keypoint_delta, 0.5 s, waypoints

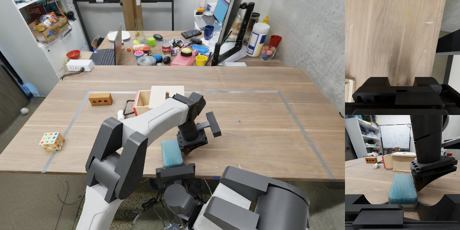R -2 612 306, -14 15 98, 99 -1 14, 70. L 43 599 373, 30 95 2, 13 -2 -99, 19. Camera 621, -1 73 69, 100 1 0

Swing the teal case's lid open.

R499500499544498507463499495 L473442502510499514509493523
